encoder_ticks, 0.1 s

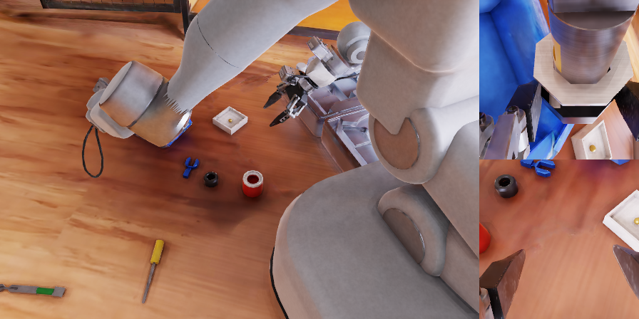R joints -18 57 -67 85 41 -12 -8, 364 87 125, 16 69 -71, 97 -23 0, 74. L joints 40 -51 7 -39 -79 28 35, 572 325 105, 63 -55 -55, 7 -66 75, 52. Camera -350 484 867, 60 -26 -75, -40 -92 0
1838,2702,1280,3016,2510,1906,1952,74,2507,1463,2122,1603,1144,2363,2450,52

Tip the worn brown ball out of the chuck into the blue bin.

1838,2702,1280,3016,2510,1906,1952,74,2506,1462,2120,1599,1144,2362,2453,11
